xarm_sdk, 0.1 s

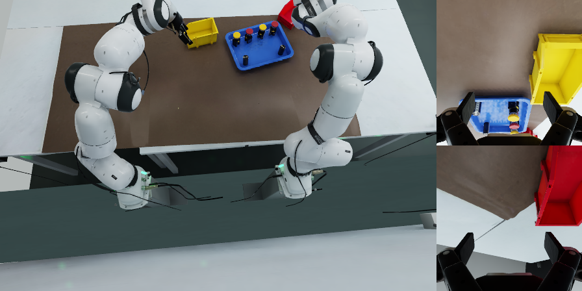R 783 -588 171, 39 -46 -80, 76 65 0, 87. L 643 77 167, 10 -42 -90, 97 23 0, 87. Camera -243 -16 1138, 30 -2 -95, -6 -100 0
right.set_servo_cartesian([783.1, -588.2, 170.8, 179.8, 37.0, 130.1])
right.set_gripper_position(846)
left.set_servo_cartesian([643.4, 76.8, 166.9, 179.7, 25.5, 103.0])
left.set_gripper_position(845)

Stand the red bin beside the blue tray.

right.set_servo_cartesian([758.1, -580.3, 167.1, 180.1, 34.3, 131.3])
right.set_gripper_position(850)
left.set_servo_cartesian([643.3, 76.8, 166.9, 179.7, 25.5, 103.0])
left.set_gripper_position(846)
